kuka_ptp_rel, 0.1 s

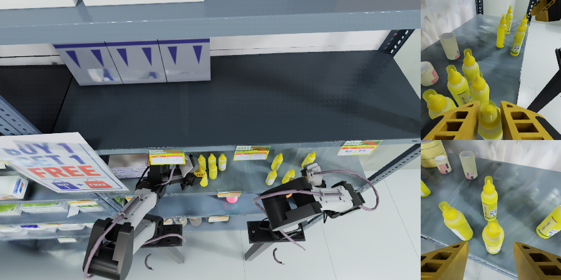R joints -79 68 34 -71 -58 -106, 163 -318 124, 81 30 -50, 34 -94 -2, 45. L joints -14 58 16 8 53 25, 205 43 125, 29 -89 -34, -94 -33 5, 20. Camera -183 16 984, 52 -1 -85, -4 -100 -1

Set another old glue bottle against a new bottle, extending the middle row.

R: GRIP(44.7)
L: PTP_REL {A1 0.30, A2 0.46, A3 0.12, A4 0.20, A5 -0.18, A6 0.17}
L: GRIP(7.3)
